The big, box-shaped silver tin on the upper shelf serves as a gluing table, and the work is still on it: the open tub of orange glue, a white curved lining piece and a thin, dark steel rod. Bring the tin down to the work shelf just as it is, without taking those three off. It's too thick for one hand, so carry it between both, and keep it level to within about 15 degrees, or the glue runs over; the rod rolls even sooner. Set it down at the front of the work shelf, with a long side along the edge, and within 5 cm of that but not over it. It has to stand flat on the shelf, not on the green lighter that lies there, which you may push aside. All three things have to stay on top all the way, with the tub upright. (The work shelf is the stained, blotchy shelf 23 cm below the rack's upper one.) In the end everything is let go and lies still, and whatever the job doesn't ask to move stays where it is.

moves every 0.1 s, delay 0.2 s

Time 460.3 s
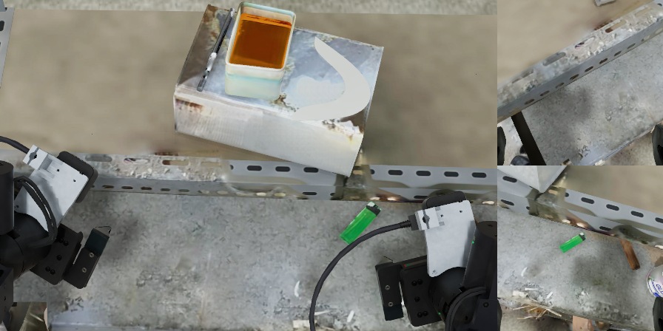C560 R561700340495567574596482522098 L460700351531566569585513450098

R477499518511482496500 L532505523511524501500
R478501520511482495500 L531504523512525501500
R478504521510482495500 L531503523513525501500
R478507521509482495500 L530503523513525502500
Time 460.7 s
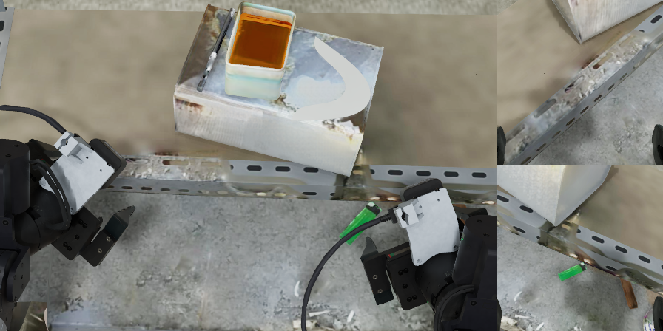C560 R557699347487556582591473532098 L467701361544556570574522436098

R478506522509482496500 L529503523513525502500
R479506521509482496500 L527499524514524501500
R481505518508483496500 L524492523515523500500
R483505513506486497500 L520486517514520500500
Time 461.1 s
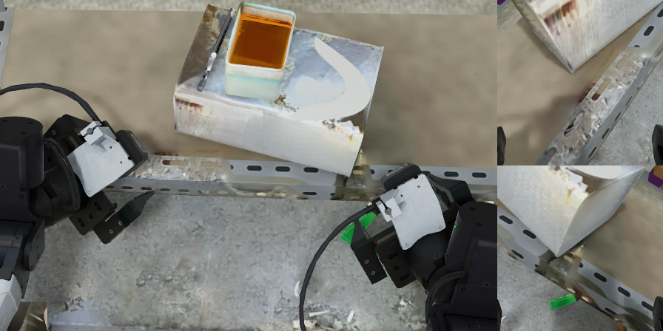C560 R553699356478546586584463541098 L474705370557550565559530425098

R486503510506488497500 L517485513513517500500
R488503508505489498500 L514485512512515499500
R490504507504490498500 L512487511511513499500
R491504506503492499500 L511489509509511499500
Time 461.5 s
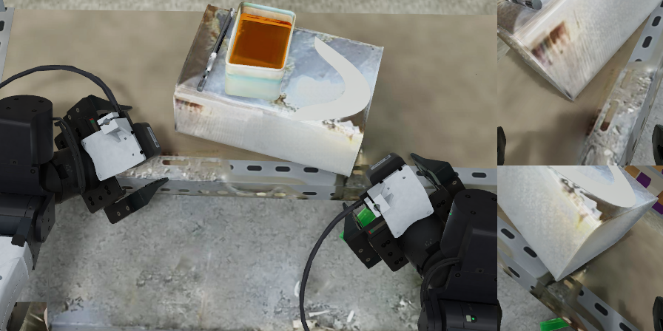C560 R550700361470540586577457547098 L479705376567544560547538420098

R492503506503493499500 L509489508508510499500
R494503503502494500500 L507488506507508499500
R494503504502495500500 L506488507507508499500
R494502504502494499500 L506488508507508499500
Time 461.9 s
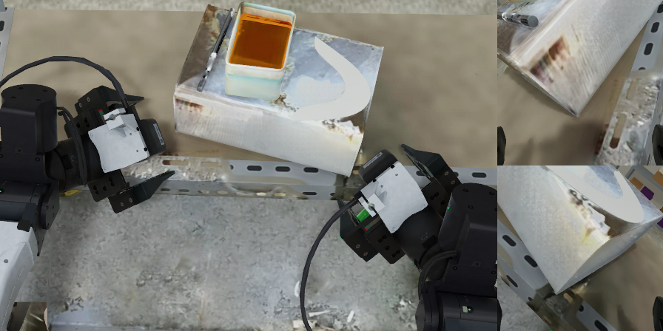C560 R548700364465538586573453550098 L482705379572540556540542419098

R494503505502494499500 L505489508507508499500
R495502504502495500500 L504490506506506499500
R496499502502497500500 L502490503506505499500
R497499500 L501489502505504499500
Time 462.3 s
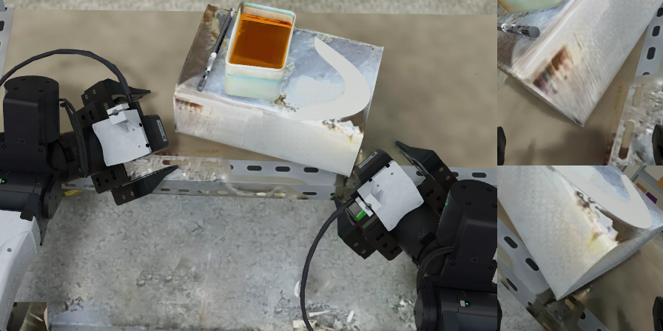C560 R547701365462537585570452552098 L483705381574539554537544418098

R497499499 L501490502505504499500
R497499499 L501490502504503499500
R498499500 L501490502504503499500
R498499500 L500490502504503499500
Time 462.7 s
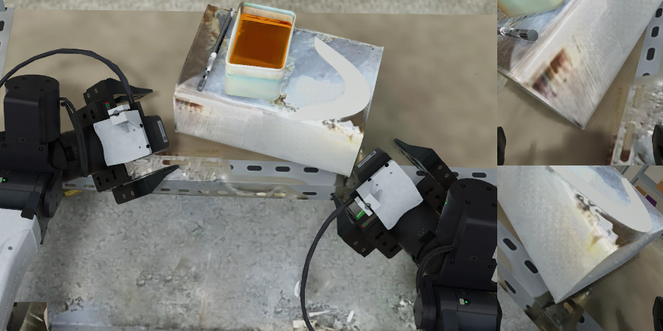C560 R547701366462536585570451552098 L483705381575538554535545418098

R498499500 L500490502504503499500
R498499499 L500490502504503499500
R497499500 L500491502504503499500
R497499500 L500490502504503499500
R498499500 L500493502503502499500
L500494502502502499500
R498499500 L500494502
